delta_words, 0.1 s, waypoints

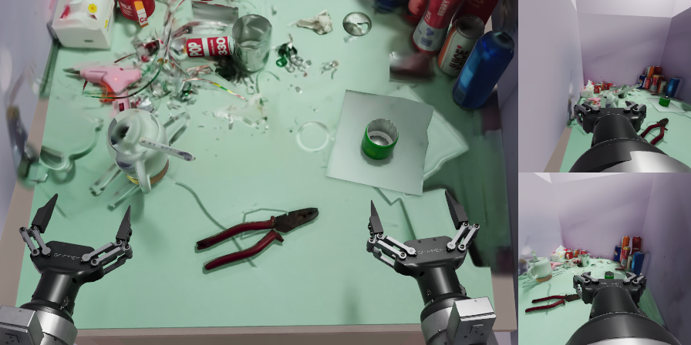R 206 860 333, -13 28 95, 99 0 14, 102. L -227 852 325, 17 26 95, 99 -1 -17, 102. Camera 1030, 0 92 39, 100 0 0

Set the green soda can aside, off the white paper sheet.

R left 10 down 28 away 19
